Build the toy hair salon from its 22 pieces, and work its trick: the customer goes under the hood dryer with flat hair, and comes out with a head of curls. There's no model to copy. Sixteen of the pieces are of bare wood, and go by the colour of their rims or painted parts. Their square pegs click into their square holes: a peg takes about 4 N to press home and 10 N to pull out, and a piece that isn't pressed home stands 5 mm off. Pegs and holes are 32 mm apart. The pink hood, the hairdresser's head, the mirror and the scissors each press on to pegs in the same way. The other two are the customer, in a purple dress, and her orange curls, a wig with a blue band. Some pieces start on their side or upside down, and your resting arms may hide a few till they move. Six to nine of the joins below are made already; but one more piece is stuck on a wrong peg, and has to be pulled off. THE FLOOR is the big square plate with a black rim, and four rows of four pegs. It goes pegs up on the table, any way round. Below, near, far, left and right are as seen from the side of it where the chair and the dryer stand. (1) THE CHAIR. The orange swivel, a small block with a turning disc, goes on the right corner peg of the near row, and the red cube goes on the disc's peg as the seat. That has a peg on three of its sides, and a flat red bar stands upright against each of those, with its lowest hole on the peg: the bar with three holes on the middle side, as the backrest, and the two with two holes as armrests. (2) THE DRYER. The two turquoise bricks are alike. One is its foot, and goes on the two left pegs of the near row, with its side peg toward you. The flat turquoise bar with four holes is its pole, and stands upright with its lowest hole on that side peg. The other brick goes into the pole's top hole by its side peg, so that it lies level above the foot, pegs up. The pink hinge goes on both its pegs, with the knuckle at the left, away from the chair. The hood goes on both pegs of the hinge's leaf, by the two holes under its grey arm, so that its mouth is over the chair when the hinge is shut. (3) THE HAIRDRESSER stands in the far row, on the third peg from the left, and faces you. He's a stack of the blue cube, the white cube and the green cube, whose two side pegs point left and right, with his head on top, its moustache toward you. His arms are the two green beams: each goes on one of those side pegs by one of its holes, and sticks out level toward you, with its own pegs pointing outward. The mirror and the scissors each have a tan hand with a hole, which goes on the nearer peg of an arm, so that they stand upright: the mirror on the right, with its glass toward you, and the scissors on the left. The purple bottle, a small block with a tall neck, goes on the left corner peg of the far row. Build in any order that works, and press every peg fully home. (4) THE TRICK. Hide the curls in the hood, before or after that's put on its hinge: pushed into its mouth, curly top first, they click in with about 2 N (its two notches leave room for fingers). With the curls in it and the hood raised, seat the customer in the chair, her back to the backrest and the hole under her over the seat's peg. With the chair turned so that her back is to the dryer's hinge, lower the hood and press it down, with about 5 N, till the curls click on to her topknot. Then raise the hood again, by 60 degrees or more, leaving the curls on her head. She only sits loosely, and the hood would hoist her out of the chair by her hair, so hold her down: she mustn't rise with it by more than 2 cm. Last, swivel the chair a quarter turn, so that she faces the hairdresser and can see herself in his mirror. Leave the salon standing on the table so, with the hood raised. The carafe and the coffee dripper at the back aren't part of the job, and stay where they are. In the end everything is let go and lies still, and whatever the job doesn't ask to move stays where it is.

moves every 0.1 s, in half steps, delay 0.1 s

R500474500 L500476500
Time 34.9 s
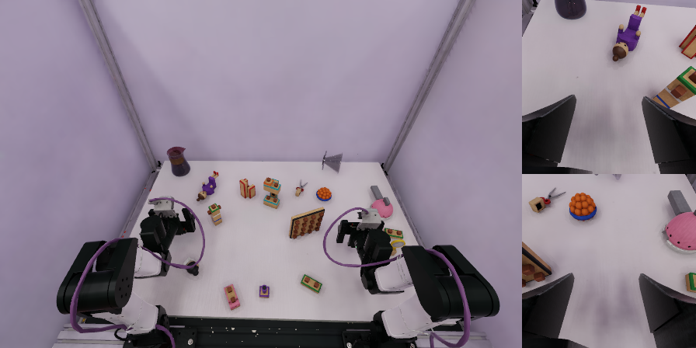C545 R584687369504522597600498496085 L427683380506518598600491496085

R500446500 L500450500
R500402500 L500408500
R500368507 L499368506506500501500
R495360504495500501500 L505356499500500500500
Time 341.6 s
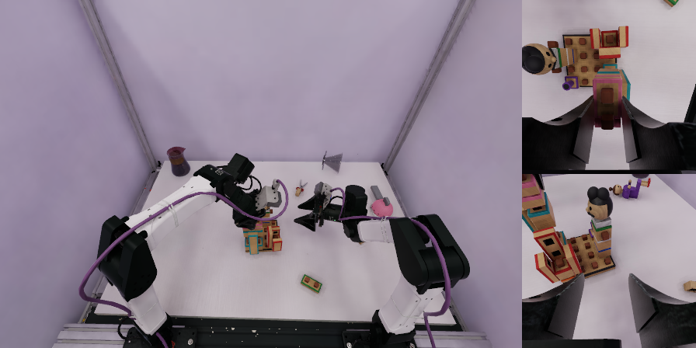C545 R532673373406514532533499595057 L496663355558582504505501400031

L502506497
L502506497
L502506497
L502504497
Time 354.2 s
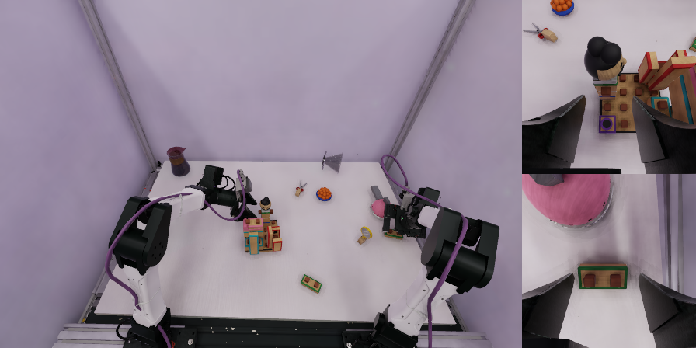C545 R630701371513585551597499476085 L497676378595532504504500400060

R495508497 L499504502
R495508497
R495508497 L499504502
R495508497 L499504502
R495508497
R495506497
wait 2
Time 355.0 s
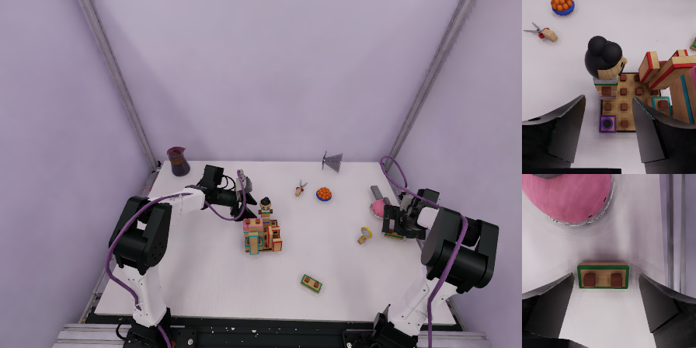C545 R630702370513585551597499476085 L497676378594532505505501400060

hold
hold
hold
R499500502500500500460
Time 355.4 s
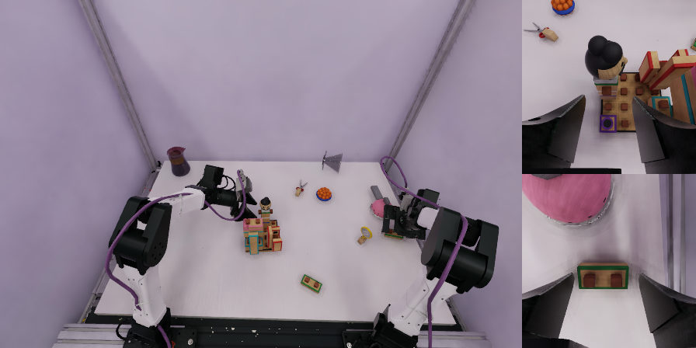C545 R630702370513585551597499476085 L497676378594533505505501400060

R497500501500500500460
R499498502500500500460
R499500502500500500460
R499498502500498500460
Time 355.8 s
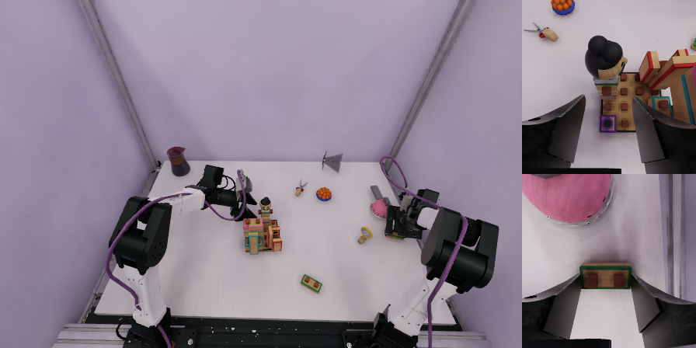C545 R630702370513585551597499476063 L497676378594533505505501400060

R499498502500498500460
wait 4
R499484502
R499468502
R487448486503496499490
R475428472504492498490
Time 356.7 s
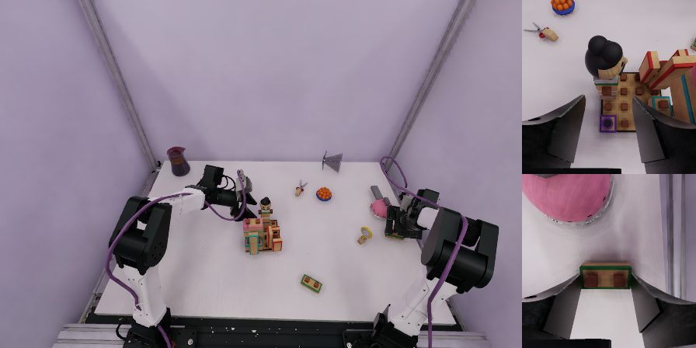C545 R630702369513585550597499476063 L497676378594533505505501400060

R451414442510484494490
R425416413513476494490
R401434392510466494490
R390446391509460496490
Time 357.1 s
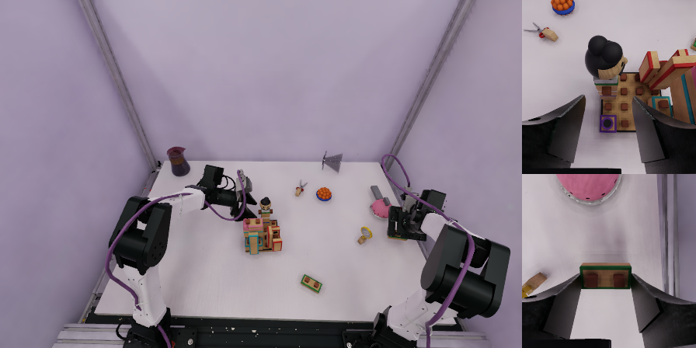C545 R624691361514582556598497480063 L497676378594533505505501400060

R376458406510454494490
R365468413509450496490
R349484429506446497490
R343494440505444499490
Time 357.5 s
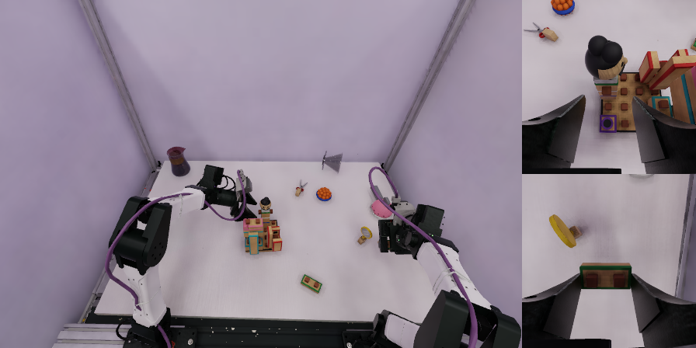C545 R606682347506576564600492500063 L497676378594533505505501400060

R340506449504444500490 L506500501
R344512454503448502490 L512500503499500497500
R353512459503454502490 L519504504
R358510462505458503490 L525510505
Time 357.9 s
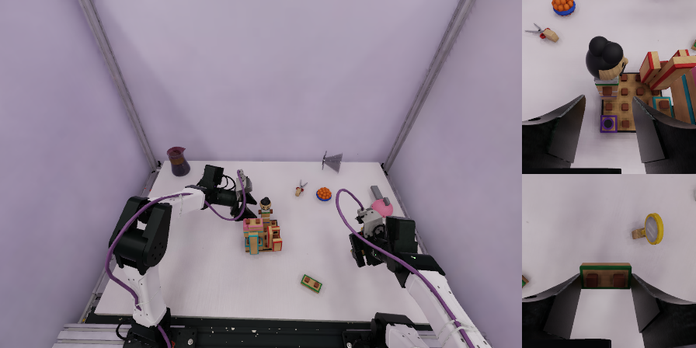C545 R579681341483572567593490534063 L497676379595532505505502400060

R362506467507460504490 L530518501
R364502472510464506490 L531522499
R365494482514466508490 L532522497
R361492489516466512490 L532518497
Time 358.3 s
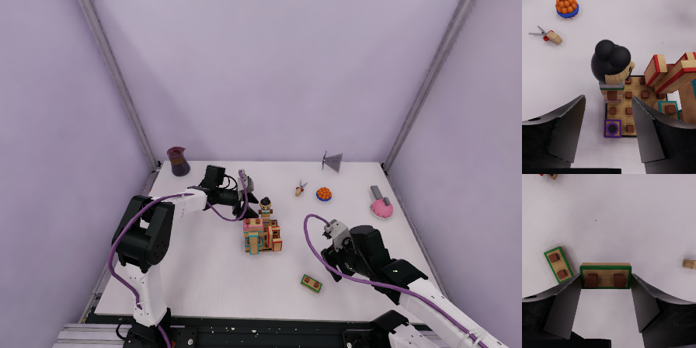C545 R555683334463571560579490561063 L499677380595531506506503400060

R359490493515466513490 L529516498
R355488495518464517490 L529516498
R349488494513462517490 L527514497
R341478496512458519490 L527514497
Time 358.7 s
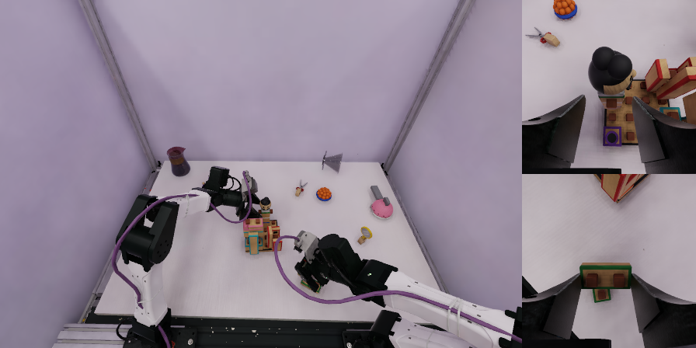C545 R534686328448570550561490579063 L502679380595531506505503400060

R335476498509456512490 L524514498
R327470500507454508490 L522514499
R332474496500452500490 L520512498
R343486488493450492490 L520510498
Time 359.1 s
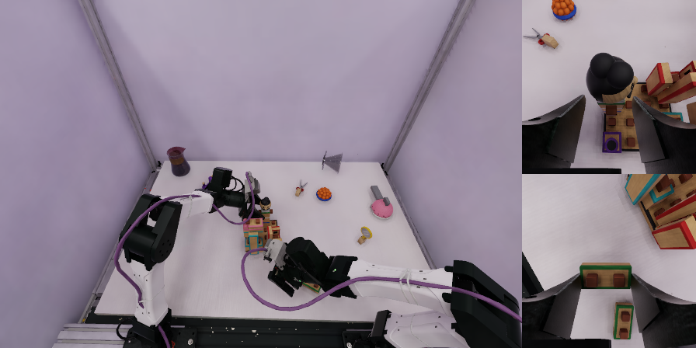C545 R512689326440571536542490590063 L504680380595531506506502400060

R363498481490452485490 L517508498
R384512473486452476490 L515506497
R407522465485456473490 L513506498
R421524464484458472490 L513506498
